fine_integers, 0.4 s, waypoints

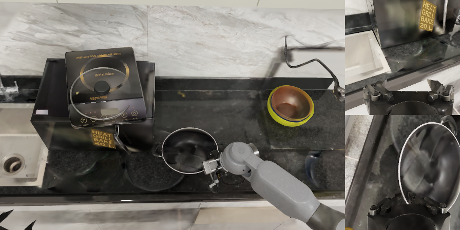R 495 -221 92, 32 12 -94, 88 32 34, 14. L 304 437 117, 75 -32 -58, -40 -92 -1, 88. Camera 3 -1 1250, 53 -6 -85, -3 -100 5
49540,-22104,9158,16728,23809,4231,1449,30394,43669,11719,25844,-5518,13439,8780

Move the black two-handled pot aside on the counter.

50626,-23313,10308,16515,23454,4413,0,30394,43669,11719,25844,-5518,13439,8780
